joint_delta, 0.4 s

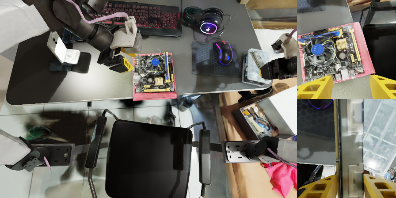R joints -13 81 59 -54 -6 -22, 284 -448 113, 27 5 -96, 17 -99 0, 30. L joints -38 112 103 -60 34 56, 293 51 186, -11 -63 -77, -98 18 0, 43. Camera 58 2 552, 28 -1 -96, -2 -100 0

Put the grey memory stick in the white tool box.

R197495528416412124493 L500500500500500500501
